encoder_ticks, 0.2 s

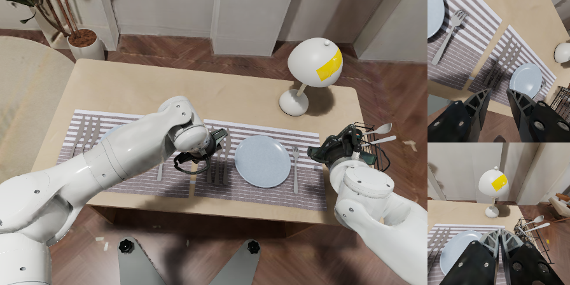R joints 15 -5 -23 -125 108 21 -55, 495 -350 271, 81 -23 -54, -16 -97 16, 4. L joints 19 -68 -15 -81 -160 4 74, 490 -39 136, 19 -30 -93, 46 -81 35, 28. Camera 148 9 849, 48 -7 -88, 1 -100 9
2221,1986,1792,626,3273,2284,1420,4,2260,1269,1879,1130,222,2096,2886,28

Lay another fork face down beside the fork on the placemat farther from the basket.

2183,2003,1762,593,3230,2173,1473,0,2272,1251,1857,1111,212,2011,2873,28
